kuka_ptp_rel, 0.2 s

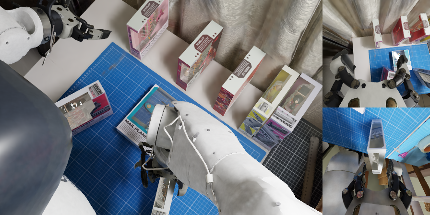R joints 49 -78 -55 -114 69 29 47, 265 -124 192, -22 -10 -97, 39 -92 0, 63. L joints 71 -53 -85 -134 56 23 -81, 455 245 321, 78 -12 -61, -15 -99 0, 120. Camera 154 -188 1092, 26 20 -94, 60 -80 0

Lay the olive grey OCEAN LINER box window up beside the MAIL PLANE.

R: PTP_REL {A1 -3.41, A2 -0.32, A3 -0.94, A4 -0.42, A5 -0.10, A6 0.40, A7 -3.85}
R: GRIP(61.7)
